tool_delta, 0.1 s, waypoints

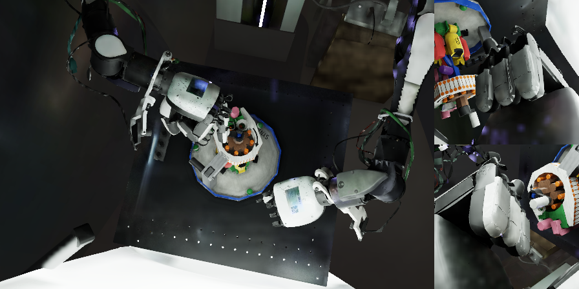R -35 924 264, 19 94 -28, -94 25 23, 79, tips 14 126 74, 17 20 81, 16 74 8, 35 72 0, 52 73 -14. L 170 1031 163, -11 81 57, -88 18 -44, 90, tips 29 -128 71, 26 -12 75, 20 -72 11, 36 -69 -3, 50 -67 -14. Camera 1182, 0 97 25, 100 0 0

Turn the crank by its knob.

R532563524505478536515t499504499i499496500r500500500 L500501500500500501505t500501500i500499500m500500500
